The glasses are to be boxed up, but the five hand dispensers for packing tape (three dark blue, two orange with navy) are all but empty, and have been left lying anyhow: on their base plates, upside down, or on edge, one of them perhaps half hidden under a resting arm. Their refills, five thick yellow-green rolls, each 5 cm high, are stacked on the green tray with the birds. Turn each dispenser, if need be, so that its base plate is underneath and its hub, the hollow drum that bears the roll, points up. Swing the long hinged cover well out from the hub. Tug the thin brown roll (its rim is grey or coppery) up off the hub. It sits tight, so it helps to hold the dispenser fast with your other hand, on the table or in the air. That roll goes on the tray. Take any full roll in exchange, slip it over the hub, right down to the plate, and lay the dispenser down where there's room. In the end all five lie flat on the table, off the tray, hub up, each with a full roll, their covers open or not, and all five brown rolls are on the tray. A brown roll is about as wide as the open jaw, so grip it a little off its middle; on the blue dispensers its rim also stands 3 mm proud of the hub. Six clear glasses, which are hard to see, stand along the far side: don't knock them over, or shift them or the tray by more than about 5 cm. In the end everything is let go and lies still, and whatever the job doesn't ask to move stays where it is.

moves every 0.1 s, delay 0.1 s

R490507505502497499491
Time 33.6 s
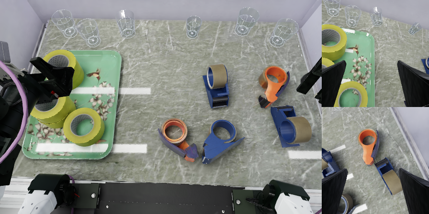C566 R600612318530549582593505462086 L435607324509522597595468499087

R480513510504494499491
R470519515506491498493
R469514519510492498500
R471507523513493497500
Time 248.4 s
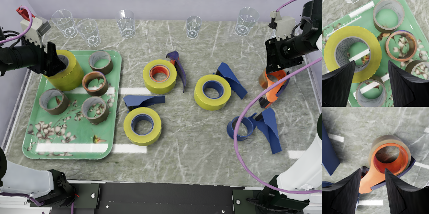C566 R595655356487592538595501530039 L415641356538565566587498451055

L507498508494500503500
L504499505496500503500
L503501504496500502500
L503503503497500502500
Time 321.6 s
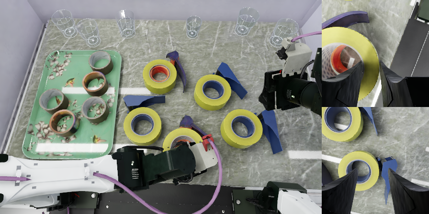C566 R577636321483575564597500525050 L524657275571565525533501405027

L505511505499497502490
L504513504498497503490
L503513504498497503490
L503516503497498504490
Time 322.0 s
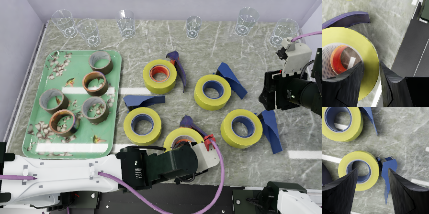C566 R577636321483575564597500525050 L525658276571566526533502406027

L502516503497498505490
L503512503497497504490
L503512504497497504490
L502514504497497504490
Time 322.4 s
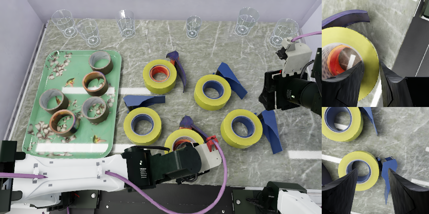C566 R577636321483575564597500525050 L526660276569568525533502406027

L501514504497497504490
L500513504497497504490
L499509504497497503490
L500506504498497502490
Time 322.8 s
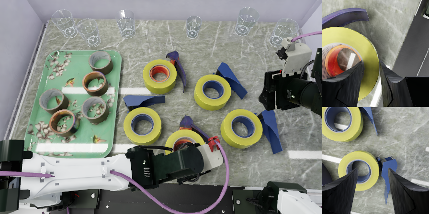C566 R577636321483575564597500525050 L526662276567570525533502405027

L500506504498497502490
L499507504498497502490
L499507503498497502490
L498506502498498502490
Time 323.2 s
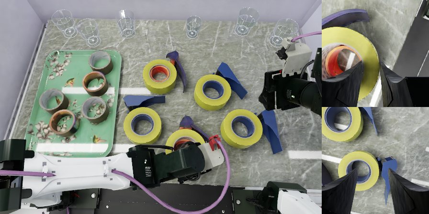C566 R577636321483575564597500525050 L527663276567570525534501406027

L498504500
hold
hold
hold
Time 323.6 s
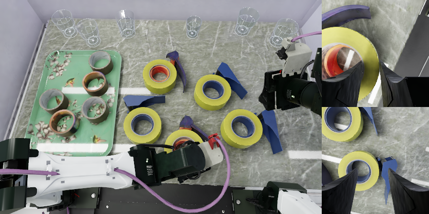C566 R577636321483575564597500525050 L526664277565572525535501406027

hold
L500499500500500500520
L500499500500500500520
L500499500500500500518
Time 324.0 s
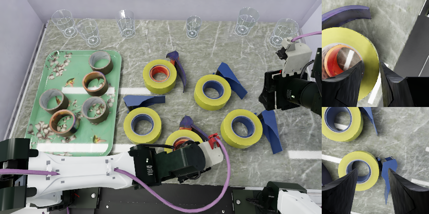C566 R577636321483575564597500525050 L527663277566571525535501406036

L495505499
L492509498500500503500
L492510498500500503500
L492509498500500503500
L491497498500500503500
L492484498500500503500
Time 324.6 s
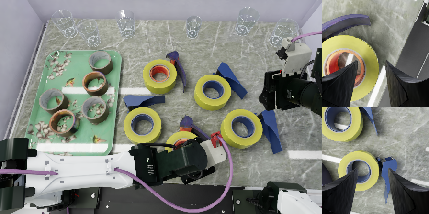C566 R577636321483575564597500525050 L528662277567569525535500406046

L487470497
L485457496
L483451495
L478455493
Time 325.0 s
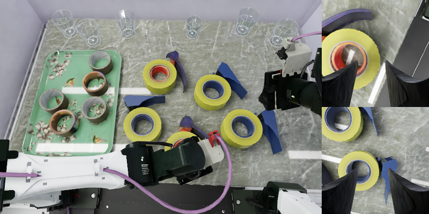C566 R577636321483575564597500525050 L524655276566571525535501406046

L473463491
L469470490499500504500
L470473490499500504500
L473473491
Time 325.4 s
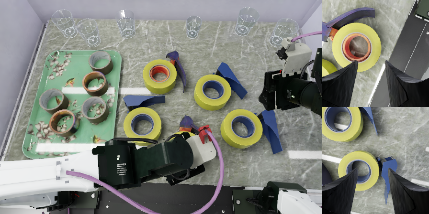C566 R577636321483575564597500525050 L517644275567570526536501407046

L477477491
L480480492
L487487494
L493491496
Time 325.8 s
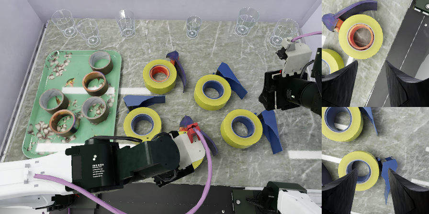C566 R577636321483575564597500525050 L511638274566570526536501407046

L497494497
L500494497
L501493497
L502492497
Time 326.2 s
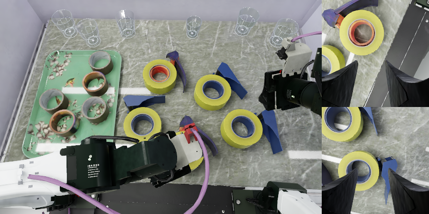C566 R577636321483575564597500525050 L509638274565572526536502407046

L502493498
L501496498
hold
hold
